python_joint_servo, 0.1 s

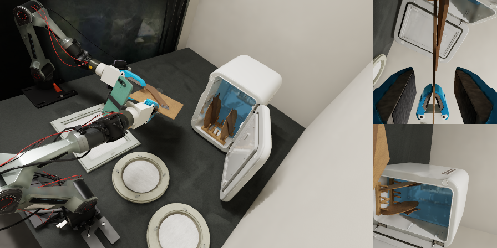R joints -2 50 -42 47 35 -1, 314 -170 276, 77 49 -41, 35 21 91, 3. L joints 32 82 -36 26 -44 1, 321 -28 241, 54 -84 0, 36 24 90, 47. Camera -44 -707 863, 52 50 -69, 83 -50 27
right.servo_j([-0.032, 0.877, -0.741, 0.818, 0.614, -0.020])
right.gripper.move(0.003)
left.servo_j([0.562, 1.424, -0.633, 0.459, -0.777, 0.024])
left.gripper.move(0.047)

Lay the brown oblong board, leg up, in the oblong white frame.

right.servo_j([-0.032, 0.877, -0.741, 0.818, 0.614, -0.018])
right.gripper.move(0.000)
left.servo_j([0.554, 1.454, -0.648, 0.443, -0.779, 0.047])
left.gripper.move(0.041)
